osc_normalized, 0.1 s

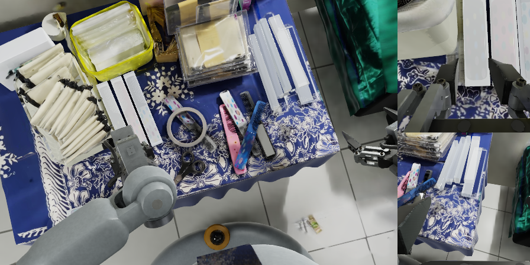R 290 -333 190, 76 23 -61, 27 -96 -2, 98. L 387 153 24, 51 16 -85, 16 -98 -9, 35. Camera 157 37 1153, 19 -5 -98, -24 -97 0

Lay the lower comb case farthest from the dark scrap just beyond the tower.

[0.000, 0.000, 0.000, 0.000, 0.000, 0.000, -1.00, 0.004, -0.004, -0.018, -0.001, 0.000, 0.014, 0.43]
